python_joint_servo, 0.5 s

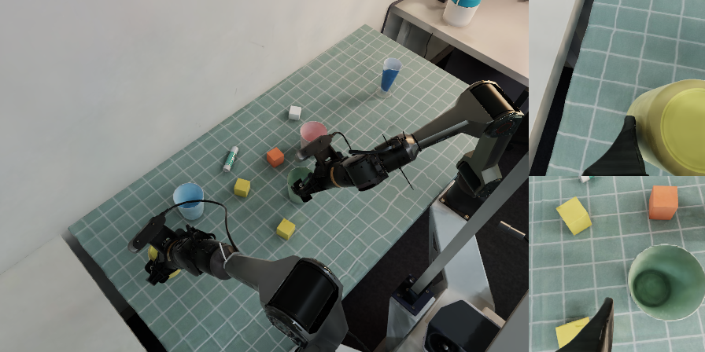R joints 63 103 -72 -41 56 89, 278 -6 129, 55 -6 -83, -9 -100 2, 95. L joints 11 90 -49 5 17 -7, 377 369 101, 54 11 -83, 21 -98 0, 63. Camera -30 456 985, 39 -38 -84, -69 -72 0
right.servo_j([1.106, 1.796, -1.257, -0.721, 0.985, 1.553])
right.gripper.move(0.095)
left.servo_j([0.187, 1.578, -0.857, 0.080, 0.305, -0.124])
left.gripper.move(0.063)

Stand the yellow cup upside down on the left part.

right.servo_j([1.071, 1.842, -1.233, -0.758, 0.919, 1.586])
right.gripper.move(0.096)
left.servo_j([0.194, 1.614, -0.838, 0.096, 0.253, -0.133])
left.gripper.move(0.056)
